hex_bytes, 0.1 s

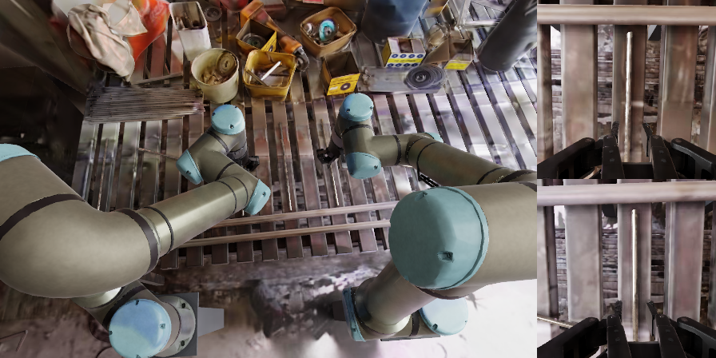R 213 935 450, 0 100 0, -100 0 -8, 31. L -96 932 416, 0 100 0, -100 0 -9, 30. Camera 976, 0 92 39, 100 0 0

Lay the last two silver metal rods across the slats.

7E17987B17FF7FE8BCA587CC8627B6804804741A62
